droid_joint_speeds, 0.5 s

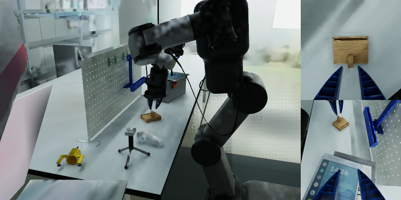R joints -17 -99 43 -74 21 -71 -46, 303 -402 241, 19 71 -68, 97 -4 24, 33. L joints -77 32 -92 -108 52 64 31, 294 -25 79, 18 -19 -97, -70 -71 0, 29. Camera -49 1175 575, 27 -90 -34, -96 -29 0

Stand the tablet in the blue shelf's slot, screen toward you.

[0.81, 0.07, 0.26, -0.10, -1.22, -0.10, 0.13, 0.69, 0.00, 0.00, 0.00, 0.00, 0.00, 0.00, 0.00, 0.71]
